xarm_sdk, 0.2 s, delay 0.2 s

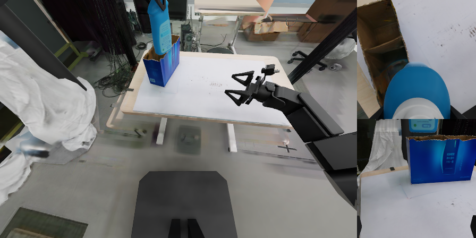R 574 -190 155, 48 88 -5, 88 -48 0, 98. L 755 98 346, 30 -26 -92, -62 -79 2, 51. Base. Camera 219 26 485, 50 0 -87, 0 -100 -1
right.set_servo_cartesian([574.3, -189.6, 154.9, -175.8, -87.1, 57.0])
right.set_gripper_position(836)
left.set_servo_cartesian([755.0, 97.9, 346.2, 178.8, -23.6, -37.7])
left.set_gripper_position(434)
base.move(0.0, 0.0, 0.0)

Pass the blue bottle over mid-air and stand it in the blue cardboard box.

right.set_servo_cartesian([571.7, -189.9, 152.1, -173.3, -86.9, 54.6])
right.set_gripper_position(850)
left.set_servo_cartesian([774.6, 110.9, 345.3, 178.9, -23.9, -30.2])
left.set_gripper_position(79)
